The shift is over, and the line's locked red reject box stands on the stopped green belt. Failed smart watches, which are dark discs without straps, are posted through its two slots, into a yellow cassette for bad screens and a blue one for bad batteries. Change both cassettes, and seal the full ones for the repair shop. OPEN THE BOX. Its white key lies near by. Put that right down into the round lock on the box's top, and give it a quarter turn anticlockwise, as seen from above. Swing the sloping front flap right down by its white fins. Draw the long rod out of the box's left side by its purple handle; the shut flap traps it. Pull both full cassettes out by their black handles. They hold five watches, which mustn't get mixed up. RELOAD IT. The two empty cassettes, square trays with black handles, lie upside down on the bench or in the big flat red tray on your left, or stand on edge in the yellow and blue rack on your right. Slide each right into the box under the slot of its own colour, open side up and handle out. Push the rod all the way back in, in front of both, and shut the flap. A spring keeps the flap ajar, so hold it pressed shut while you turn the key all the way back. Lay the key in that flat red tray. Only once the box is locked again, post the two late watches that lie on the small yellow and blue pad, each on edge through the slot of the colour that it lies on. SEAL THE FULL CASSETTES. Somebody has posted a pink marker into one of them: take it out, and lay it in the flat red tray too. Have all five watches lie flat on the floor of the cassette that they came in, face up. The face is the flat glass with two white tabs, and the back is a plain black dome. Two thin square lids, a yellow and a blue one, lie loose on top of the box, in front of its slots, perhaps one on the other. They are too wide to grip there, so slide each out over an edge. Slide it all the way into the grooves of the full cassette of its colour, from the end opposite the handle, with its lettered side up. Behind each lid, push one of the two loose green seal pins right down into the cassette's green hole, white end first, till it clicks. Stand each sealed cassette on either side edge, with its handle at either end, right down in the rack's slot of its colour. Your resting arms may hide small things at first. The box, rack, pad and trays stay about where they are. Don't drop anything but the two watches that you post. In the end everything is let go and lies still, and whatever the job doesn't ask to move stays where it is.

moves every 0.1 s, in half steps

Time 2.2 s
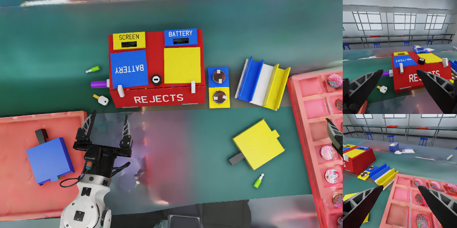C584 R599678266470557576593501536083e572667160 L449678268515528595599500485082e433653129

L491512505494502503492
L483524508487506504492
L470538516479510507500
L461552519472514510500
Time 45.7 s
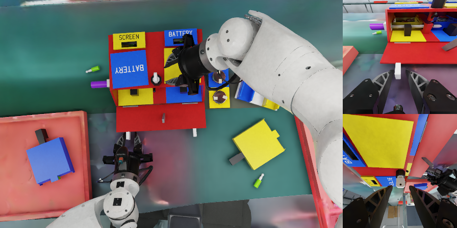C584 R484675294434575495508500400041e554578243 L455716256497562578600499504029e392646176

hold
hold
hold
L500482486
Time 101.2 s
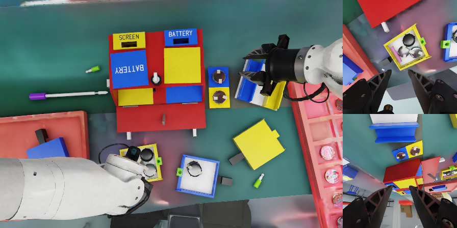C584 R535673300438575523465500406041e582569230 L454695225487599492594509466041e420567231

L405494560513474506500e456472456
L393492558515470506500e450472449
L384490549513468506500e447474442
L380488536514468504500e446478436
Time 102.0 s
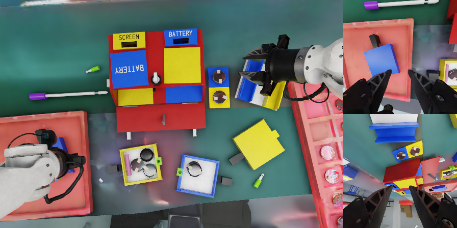C584 R535673300438575523465500406041e582569230 L410693235487599501598513512041e399560206

L424514466505472491500e455512431
L439518459503474490500e460516436
L456524456501478490500e463522445
L467526457499482490500e468524451
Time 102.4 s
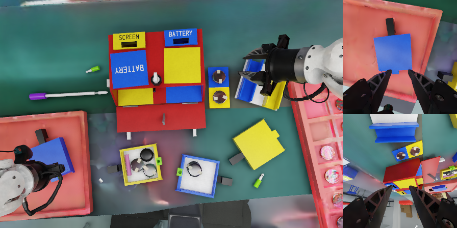C584 R535673300438575523465500406041e582569230 L399698226494600501596505529041e390563193

L481526461499486490500e475522460
L488522468499490492500e482520469
L493516475499492494500e487514478
L496510487501496496500e492508487
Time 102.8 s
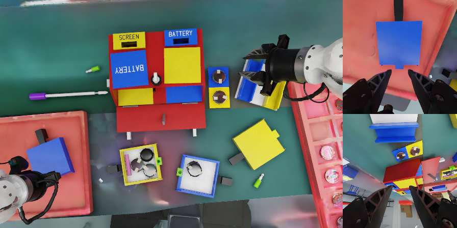C584 R535673300438575523465500406041e582569230 L397702219500600500593500536041e387567187

L496504497e497504494
hold
hold
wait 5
L500514500
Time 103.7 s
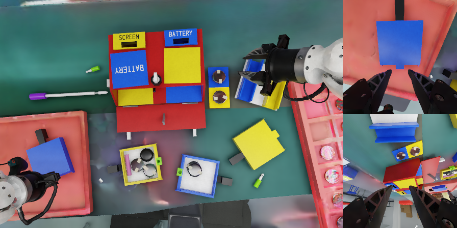C584 R535673300438575523465500406041e582569230 L397703219500600500593500536041e386568187

L500528498
L500522498
L498516500
L498518502
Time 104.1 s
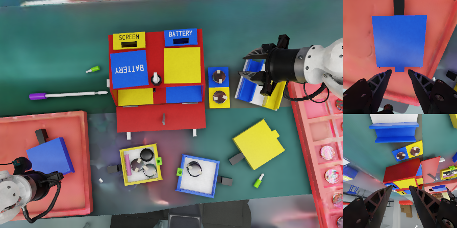C584 R535673300438575523465500406041e582569230 L397707219501600500593499536041e384572187

L498518500
L498514502
L498514502
L500516500
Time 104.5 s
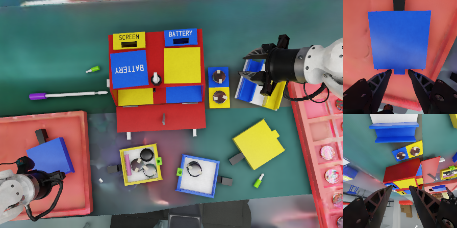C584 R535673300438575523465500406041e582569230 L397710219501600500593499536041e382576187

L500514500
L498510502
L498504502500500500469
L498500500500500500469
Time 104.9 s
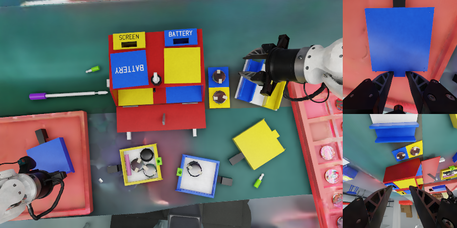C584 R535673300438575523465500406041e582569230 L397712219501600500593499536026e382578187

L500500500500500500481
L500500500500500500487
L500500500500500500486
L500500500500500500486
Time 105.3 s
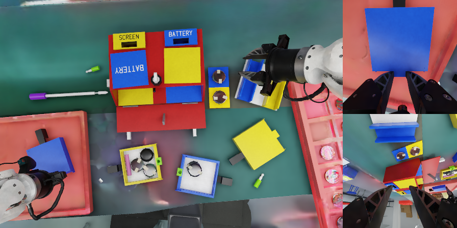C584 R535673300438575523465500406041e582569229 L397712219501600500593499536024e382578187

hold
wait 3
R492490485499498508500e511500493
R469464443499488526500e540498471
R441426395502476547500e572500445
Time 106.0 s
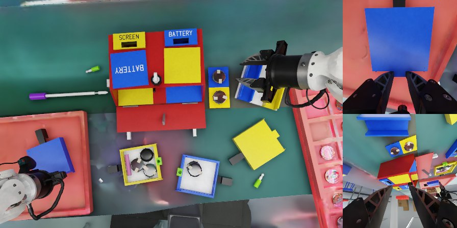C584 R531668292428566519471496404041e587569226 L397712219501600500593499536024e382578187

R420388362508468562500e589508425
R415366351513464566500e586516419
R429370365516466559500e570522429
R456410409515476540500e545518452
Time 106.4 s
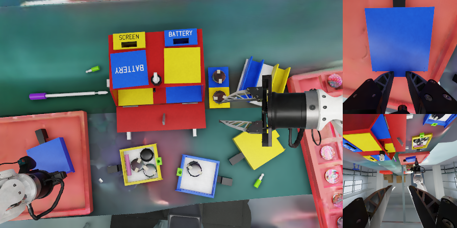C584 R516644265405530503496498400041e602572212 L397712219501600500593499536024e382578187

R483460463508490517500e517510480
R495490493
hold
hold
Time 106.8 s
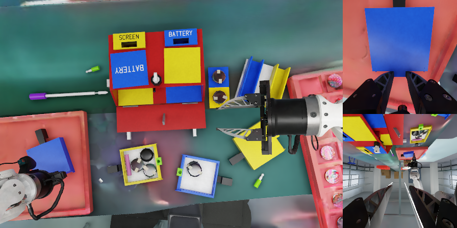C584 R515641262403525501499500400041e604573210 L397712219501600500593499536024e382577187

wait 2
L500478500
L500456500
L515442508501510494490
L531440512502520486490
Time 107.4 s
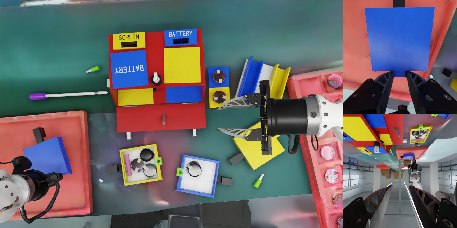C584 R515641262403525501499501400041e604573210 L399703220504600500595496531024e385569187

L540448518503526480490
L544460518503528478490
L547466523505530478490
L549468527507530479490
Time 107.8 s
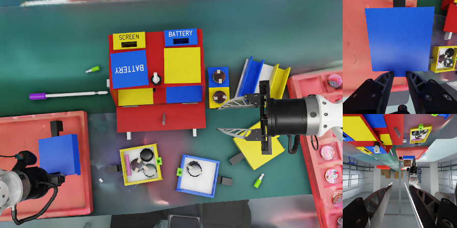C584 R515641262403525501499501400041e604573210 L409695223521598500597479511024e388564185

L551470529509530481490
L551474527509530481490
L557478528511530479490
L557478530511528479490
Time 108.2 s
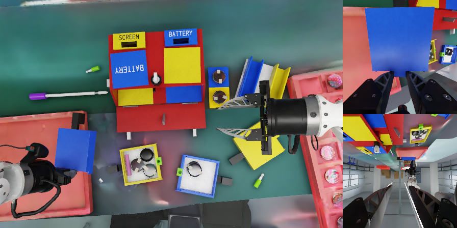C584 R515641262403525501499501400041e604573210 L420690228535594499593465488024e387566184

L557480528513528480490
L557482530515530480490
L560484530515528480490
L560484530515528480490
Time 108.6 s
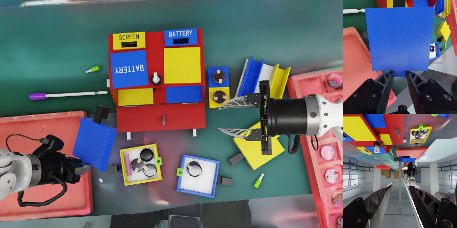C584 R515641262403525501499501400041e604573210 L433686234548588499582455465024e384572184

L559486528517528480490
L559488530519526480490
L561490528519526478490
L561490528519526478490
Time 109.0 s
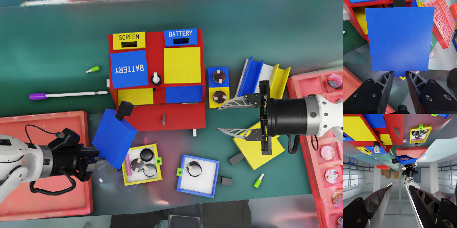C584 R515641262403525501499501400041e604573210 L445684239561579499565450443024e380582185

L560490530521524481490
L562490531521522481490
L559492526521520481490
L536494519514512486490
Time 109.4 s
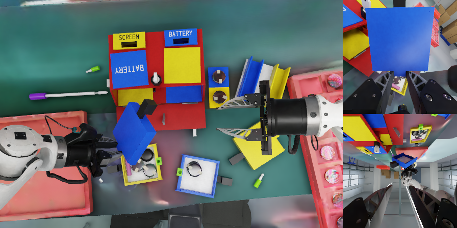C584 R515641262403525501499501400041e604573210 L457682244571571499548451427024e377597186

L536496519514512486490e513464556
L549498523521518483490
L557500524522522483490
L557500524523520481490
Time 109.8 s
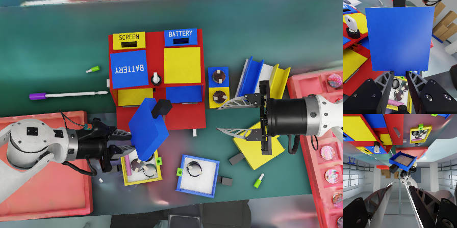C584 R515641262403525501499501400041e604573210 L468681249579561499531458415024e381591199

L559498526525518479490
L557502524523516481490
L557502528525516481490
L557502528527516479490
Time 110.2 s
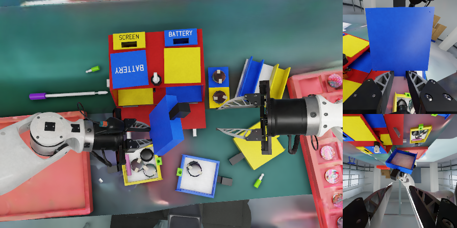C584 R515641262403525501499501400041e604573210 L480681254588548499514471405024e387592212

L555502528527514479490
L532502518516506488490
L526504516513504490490
L534500519518506486490
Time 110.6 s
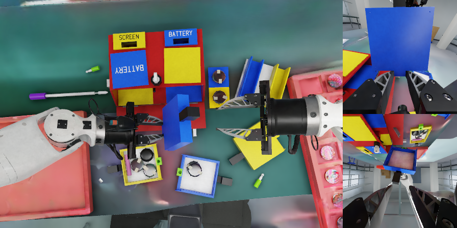C584 R515641262403525501499501400041e604573210 L488681257592538499505483402024e391596220

L534502519518506486490
L518502515511504493490
L515502510509502495490
L518498513511502491490
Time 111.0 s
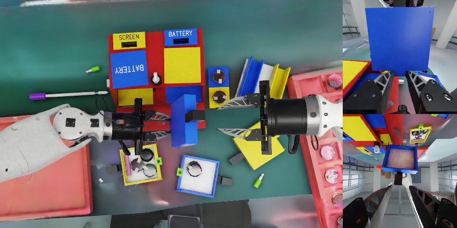C584 R515641262403525501499501400041e604573210 L493681260595532499501492400024e395599224

L517500510509502491490
L515500510507502495490
L513500510507502495490
L513498510509502495490
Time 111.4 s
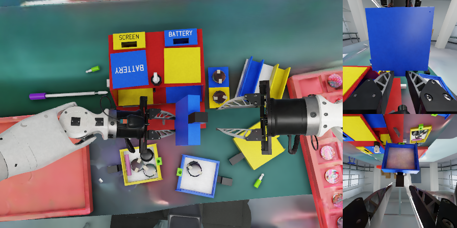C584 R515641262403525501499501400041e604573210 L496681261596528498499497400024e397602226

L513502510509500495490
L511498508507500495490
L505500505
L501498504
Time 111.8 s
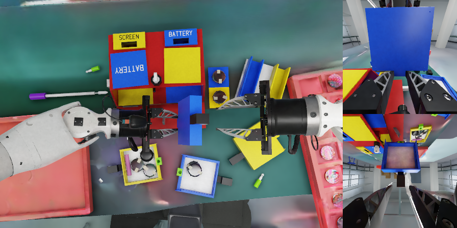C584 R515641262403525501499501400041e604573210 L497682262597526499499500400024e398603227

L501498504
L501498504
L501498504
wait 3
R492502499500500500495
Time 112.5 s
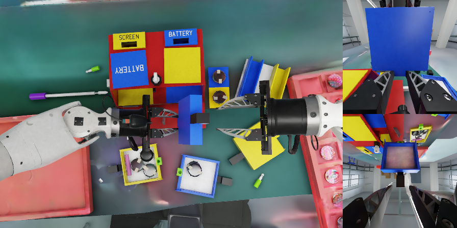C584 R514641262403525501499501400040e604573210 L498681262597526499499500400024e398603228

R486504498500500500495
R482506498
R484504498
R488504496
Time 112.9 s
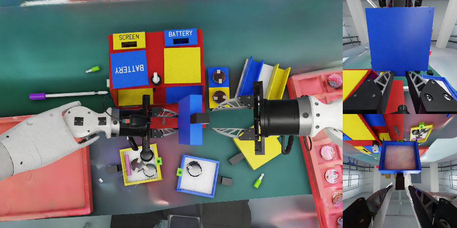C584 R511642262403526501499501400037e603573212 L498681262597526499499501400024e398603228

R488504498
R488504498
R488502498
R490502499
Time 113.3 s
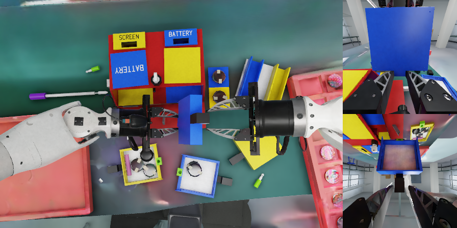C584 R509642261403526501499501400037e602573213 L498681262597526499499501400024e398603228

R490502499
R490502499
R490502501
R492502501500498502500
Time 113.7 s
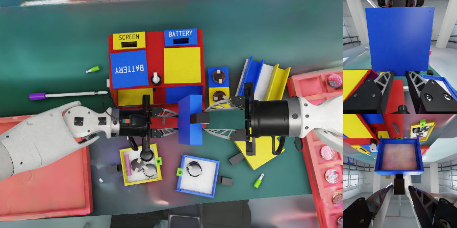C584 R507642261403525501499501400037e601572214 L498681262597526499499501400024e398603228

R494504499
R494504501
R492502501
R490502501
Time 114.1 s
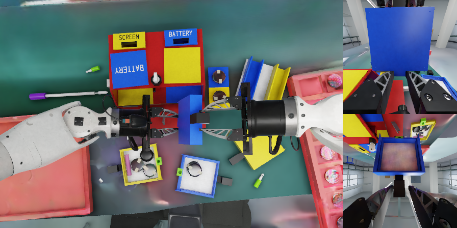C584 R506643261403525500500500400037e600573215 L498681262597526499499501400024e398603228

R490502501
R494502499
R498502500500500500471
R498500500500500500471
